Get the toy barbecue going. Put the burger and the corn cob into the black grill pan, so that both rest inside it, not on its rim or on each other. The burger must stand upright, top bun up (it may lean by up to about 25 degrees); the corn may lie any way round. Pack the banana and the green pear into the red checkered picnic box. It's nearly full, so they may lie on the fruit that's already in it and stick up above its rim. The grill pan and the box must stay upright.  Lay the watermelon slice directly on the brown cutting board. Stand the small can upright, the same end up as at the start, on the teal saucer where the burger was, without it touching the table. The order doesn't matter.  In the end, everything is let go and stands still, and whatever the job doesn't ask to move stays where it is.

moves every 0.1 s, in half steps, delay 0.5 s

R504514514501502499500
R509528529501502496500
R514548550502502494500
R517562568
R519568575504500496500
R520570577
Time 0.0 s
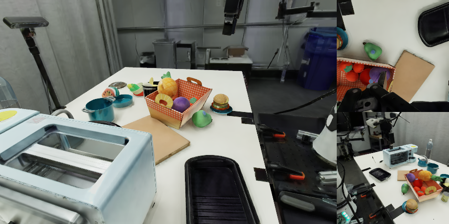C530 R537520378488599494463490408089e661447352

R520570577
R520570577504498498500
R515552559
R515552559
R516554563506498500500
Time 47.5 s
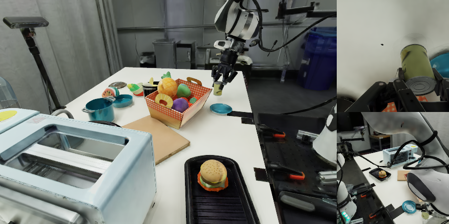C530 R556590461464590474556498417042e606451394

R493500432500510500490
R494506449500508500490
R495508461500506500490
R497510470
R499512477
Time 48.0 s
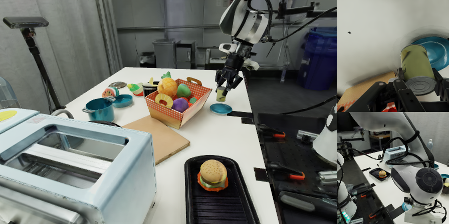C530 R555591446462589477551500414042e610446386

R502516483
R503512484
R503512484
R501510487
R501512487
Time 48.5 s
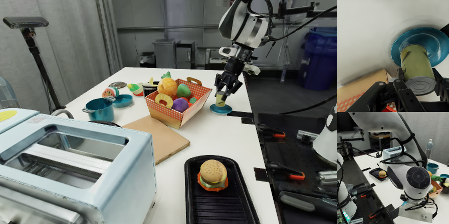C530 R553593440461589478548499412042e610446385

R501506490
R501502490
R501502490
R501502490
R501502490
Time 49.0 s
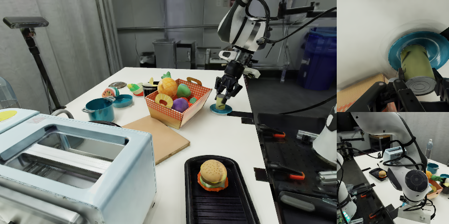C530 R553597439461589478547499412042e608447386

R501502490
R502502491
R504502490
R505502491
R508502491
R508502491
R508502491
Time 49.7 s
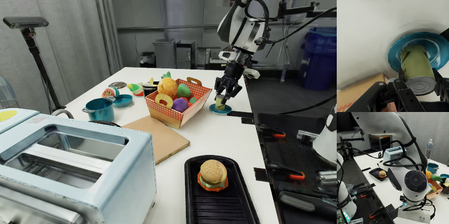C530 R553597439460589479547500412042e608447386

R508502491500500500525
R508502491500500500525
R508502491499500499525
R505500494500500500518
R501494501499500501508
R498492506
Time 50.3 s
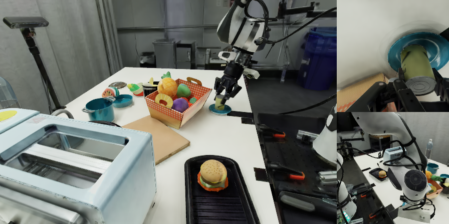C530 R552597438460589479547500412042e607447386

R498492506
R496492504
R495492503
R496492502
R494492500
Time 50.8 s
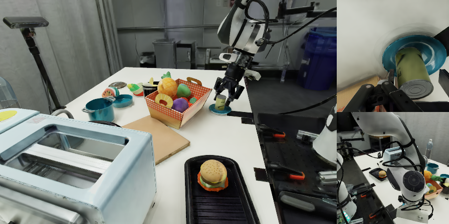C530 R554598437461590478548499412066e607447386

R496494499
R499496499
hold
hold
hold
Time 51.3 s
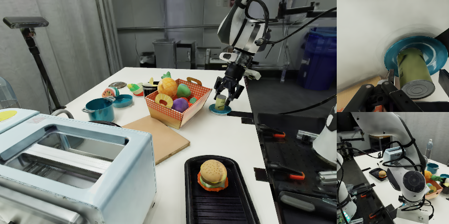C530 R554598438461590479547500412066e607447386

hold
R507478501500504494500
R512456505498508493500
R509420508496516486500
R503390508495520485500
